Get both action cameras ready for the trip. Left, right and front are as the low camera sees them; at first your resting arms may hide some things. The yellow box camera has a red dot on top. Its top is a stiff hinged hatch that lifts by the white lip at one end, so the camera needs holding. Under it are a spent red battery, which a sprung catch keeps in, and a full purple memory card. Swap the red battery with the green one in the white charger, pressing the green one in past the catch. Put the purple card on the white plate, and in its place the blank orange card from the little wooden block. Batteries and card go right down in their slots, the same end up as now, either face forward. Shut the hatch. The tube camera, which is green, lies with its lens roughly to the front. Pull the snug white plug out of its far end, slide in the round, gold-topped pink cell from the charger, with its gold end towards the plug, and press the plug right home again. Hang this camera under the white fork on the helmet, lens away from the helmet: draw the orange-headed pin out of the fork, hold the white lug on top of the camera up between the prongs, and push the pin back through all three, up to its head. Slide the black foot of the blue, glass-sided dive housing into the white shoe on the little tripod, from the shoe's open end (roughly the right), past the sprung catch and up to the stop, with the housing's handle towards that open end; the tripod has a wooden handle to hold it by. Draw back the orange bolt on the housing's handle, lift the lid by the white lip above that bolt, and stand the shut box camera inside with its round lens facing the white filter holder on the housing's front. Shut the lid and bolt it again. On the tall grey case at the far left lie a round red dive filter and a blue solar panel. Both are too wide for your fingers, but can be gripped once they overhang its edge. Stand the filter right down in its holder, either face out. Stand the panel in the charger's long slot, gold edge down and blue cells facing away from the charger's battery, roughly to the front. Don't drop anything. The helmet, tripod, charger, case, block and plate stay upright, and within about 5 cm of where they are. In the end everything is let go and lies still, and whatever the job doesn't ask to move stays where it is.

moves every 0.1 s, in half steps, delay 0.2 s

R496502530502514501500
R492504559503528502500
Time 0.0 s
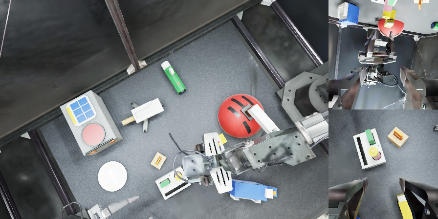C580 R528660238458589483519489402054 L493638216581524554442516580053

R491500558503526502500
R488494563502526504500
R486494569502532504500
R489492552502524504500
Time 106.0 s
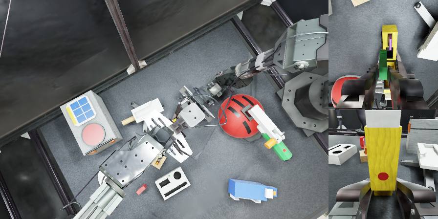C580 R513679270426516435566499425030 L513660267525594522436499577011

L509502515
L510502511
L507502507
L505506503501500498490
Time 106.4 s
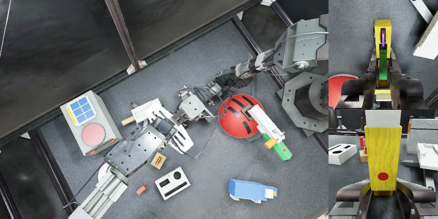C580 R513679270426516435566499425030 L514662271524594522434499576011

L502506501
L502506501
L503506499
L504502498
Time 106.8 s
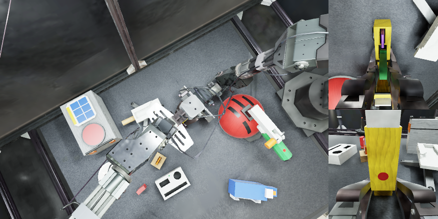C580 R513679270426516435566499425030 L514665272524594522434499575011

L504496500
L505492499
L503490502
L504488500
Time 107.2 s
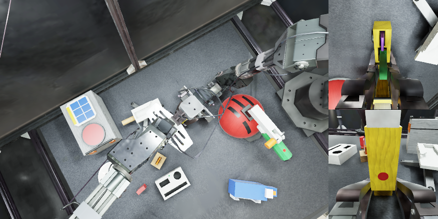C580 R513679270426516435566499425030 L514666272524594522434499575011

L504488500
L503490502
L504490500
L504490500
L502492501
L502490501
L502492501
L502494501
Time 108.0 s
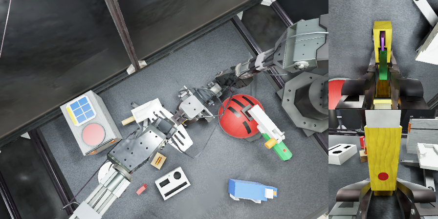C580 R513679270426516435566499425030 L514666272525594522434499575011

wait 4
L503504502
L506508506
L507510504
L504514505
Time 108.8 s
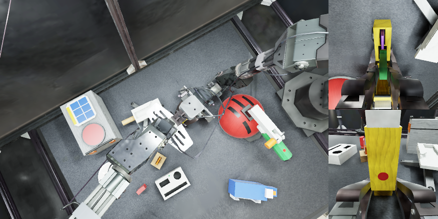C580 R513679270426516435566499425030 L514666272525594523434499575011

L500524500
L499528497496500502490
L497534493495500504490
L494536491495500504490
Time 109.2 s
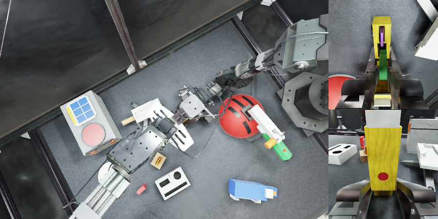C580 R513679270426516435566499425030 L515665273526593524434499575011

L494532491495500504490
L495534492
L495536492
L495542492
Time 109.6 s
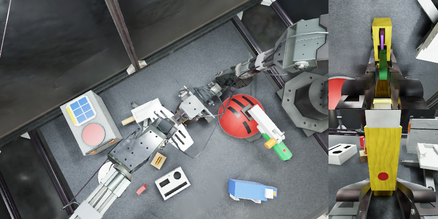C580 R513679270426516435566499425030 L515667273526593524434499575011

L500500500500500500490
L500500500
hold
hold
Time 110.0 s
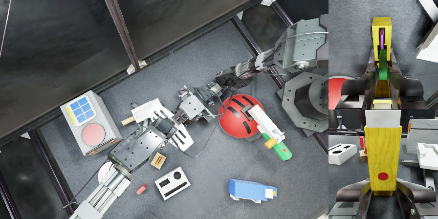C580 R513679270426516435566499425030 L515667273527593525434499575011

hold
L498494496
L494486491496500502490
L495486492
L498490496
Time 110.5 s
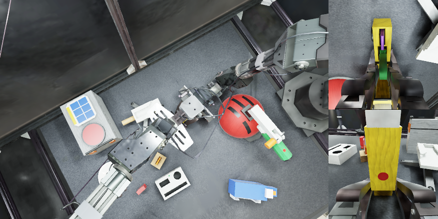C580 R513679270426516435566499425030 L515667272526594524434499575011

L500494500
L501496503
L501496503
L501496503
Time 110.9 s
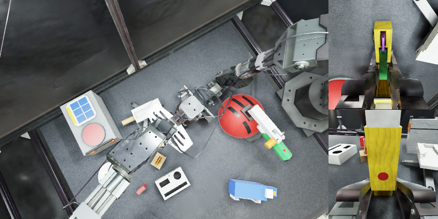C580 R513679270426516435566499425030 L514666272525594522435500576011

hold
hold
L502496501
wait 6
L502504497
L502512497
L506516494497500501490
L507522493
L505528491
L504532493495500504490
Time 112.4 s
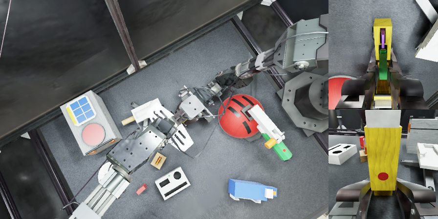C580 R513679270426516435566499425030 L515665272526594523434499575011

L502532492495502504490
L501532491495502504490
L499530495
L495534492
